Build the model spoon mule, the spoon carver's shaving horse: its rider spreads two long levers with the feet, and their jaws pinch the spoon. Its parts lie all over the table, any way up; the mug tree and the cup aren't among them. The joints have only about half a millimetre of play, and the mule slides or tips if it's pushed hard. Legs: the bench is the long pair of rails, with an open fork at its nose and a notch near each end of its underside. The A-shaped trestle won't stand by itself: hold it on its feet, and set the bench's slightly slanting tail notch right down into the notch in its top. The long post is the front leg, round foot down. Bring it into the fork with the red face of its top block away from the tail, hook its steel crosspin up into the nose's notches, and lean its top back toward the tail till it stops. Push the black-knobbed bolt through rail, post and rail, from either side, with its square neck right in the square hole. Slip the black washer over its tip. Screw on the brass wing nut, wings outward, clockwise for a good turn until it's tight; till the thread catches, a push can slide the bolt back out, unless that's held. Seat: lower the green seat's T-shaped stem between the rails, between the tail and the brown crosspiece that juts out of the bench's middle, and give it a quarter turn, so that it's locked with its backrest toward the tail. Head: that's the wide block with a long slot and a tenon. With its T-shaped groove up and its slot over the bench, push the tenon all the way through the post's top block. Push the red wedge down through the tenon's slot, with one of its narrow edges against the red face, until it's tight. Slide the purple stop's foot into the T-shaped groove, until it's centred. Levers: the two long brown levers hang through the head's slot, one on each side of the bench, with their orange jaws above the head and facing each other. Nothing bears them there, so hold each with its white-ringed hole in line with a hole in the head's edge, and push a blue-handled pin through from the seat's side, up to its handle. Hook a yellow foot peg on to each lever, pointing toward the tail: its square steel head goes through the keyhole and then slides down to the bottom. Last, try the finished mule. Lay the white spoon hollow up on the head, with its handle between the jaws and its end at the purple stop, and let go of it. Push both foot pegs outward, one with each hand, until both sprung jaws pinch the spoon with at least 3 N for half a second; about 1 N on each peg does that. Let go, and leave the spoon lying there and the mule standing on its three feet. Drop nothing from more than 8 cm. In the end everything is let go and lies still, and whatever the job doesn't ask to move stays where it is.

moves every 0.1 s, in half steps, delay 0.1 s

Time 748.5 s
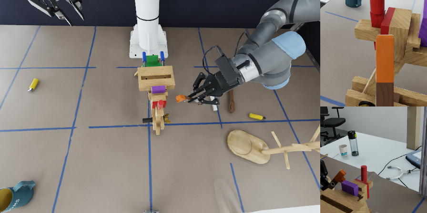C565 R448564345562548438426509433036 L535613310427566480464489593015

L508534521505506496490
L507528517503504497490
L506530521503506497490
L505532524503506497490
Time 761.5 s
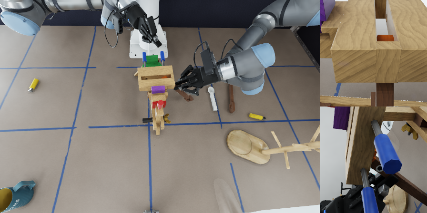C565 R508600365565531430479595523000 L523620329417556496489490599015

L491490498500500506490
L494494500
L496496501
hold
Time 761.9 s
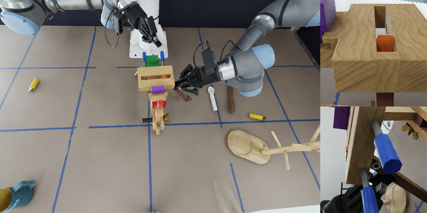C565 R508600365565531430479595523000 L522618328415553496489490599015

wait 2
L494494500498498509490
L487490498498498515490
L478482496495496526490
L473478493496494535490
L469474495496494541490
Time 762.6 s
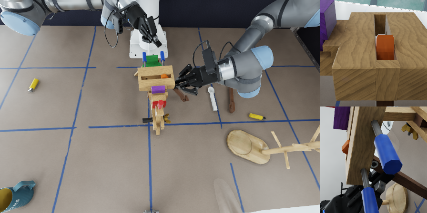C565 R508600365565531430479595523000 L520617328412548495489490599015

L467474493495494545490
L474478495497496538490
L478484496497496532490
L485490498499498523490
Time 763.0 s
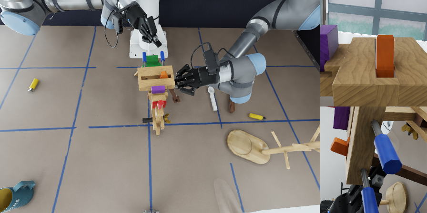C565 R508600365565531430479595523000 L516614327406532492488491599015

L489494499499498517490
L491496498498498515490
L493496498498498513490
L493496498500498513490
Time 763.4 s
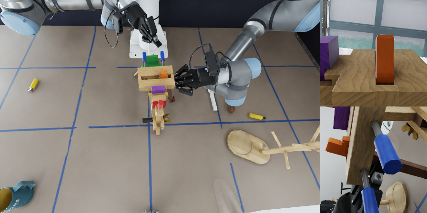C565 R508600365565531430479595523000 L515613327403524491488490599015

L496498499498500509490
L496498499498500509490
L496498499498500509490
L494496500499500511490
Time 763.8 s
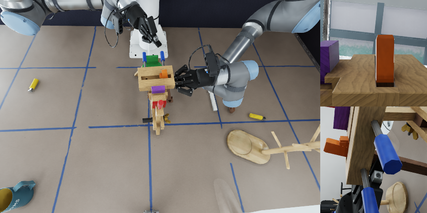C565 R508600365565531430479595523000 L514612327402519490488490599015

L493496498499498511490
L493496498498498509490
L496498499500500506490
hold
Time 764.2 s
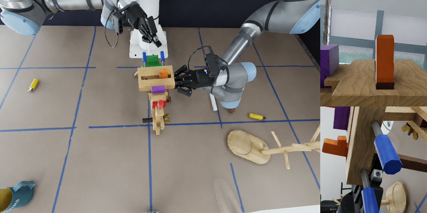C565 R508600365565531430479595523000 L513612327402515490488490599015

hold
hold
hold
hold
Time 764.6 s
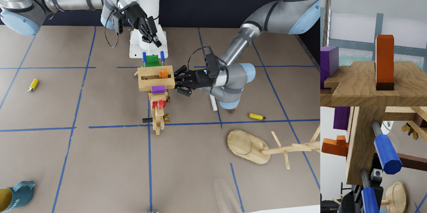C565 R508600365565531430479595523000 L513611327401514490488490599015

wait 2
R503500495
R505502490
R510504485499500498500
R513504480
R513504480
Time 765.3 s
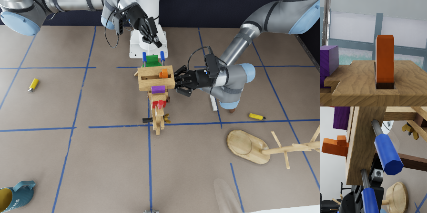C565 R509600364565531430479595523000 L513612327401514490489490599015

R513504480501502496500
R511504480
R511504480
R509504483
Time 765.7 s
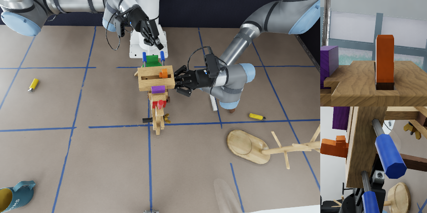C565 R510601362565530430480595523000 L513611327401514490489490599015

R508504483
R506502484
R504502484
R502502487
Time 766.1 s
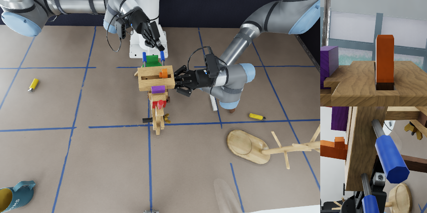C565 R511601360565530430481595523000 L513611327401514490489490599015

R502502487
R502502487
R502500487
R501500489
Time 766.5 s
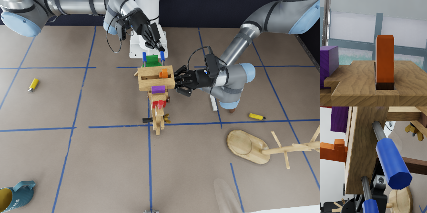C565 R512601359565530430481595523000 L513612327401514490489490599015

R500500492
R500500492
R500500494 L502500499
R500500494 L504500501
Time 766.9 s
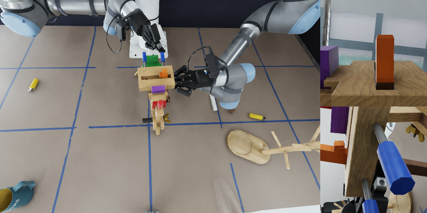C565 R512602358565530430481595523000 L513612327401514490489490599015

R501500496 L504502501
R501500496 L504502501
L502502499
R499500498 L500504500
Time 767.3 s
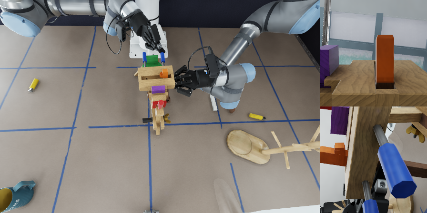C565 R512602357565530430481595523000 L513612327401514490489490599015

R499500498 L498504501
R499500498 L496502499
R499500498 L496500499
R501500496 L494498500
R501500496 L494498500
R501500496 L494496500
R500500494 L496498499
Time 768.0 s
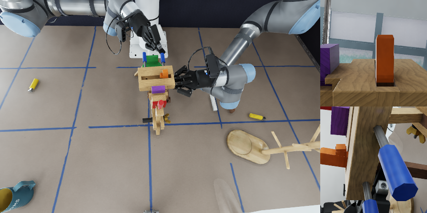C565 R512602356565530430481595523000 L513612327401514490488490599015

R500500494 L498498501
R500500494
hold
hold
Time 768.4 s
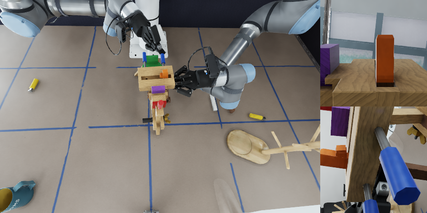C565 R512602356565530430481595523000 L513612327401514490488490599015

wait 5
R499502498 L498500501498498501490
R500502494
R500502492
R501502489
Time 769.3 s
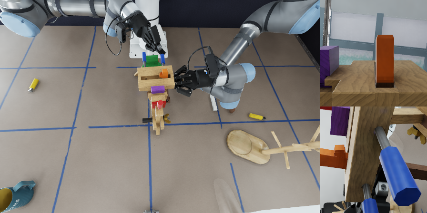C565 R512602355565530430481595523000 L513612327401514489488491599015

R500502487 L501504502
R500502487 L501504502
R500502487
R500500487
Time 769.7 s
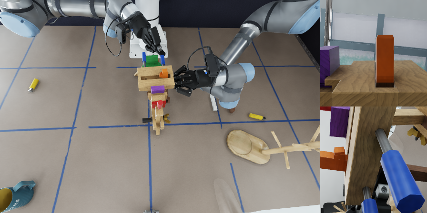C565 R512602354565530430481595523000 L513612327402513489488491599015

R500500487
R500500487
R500500487
R500500487
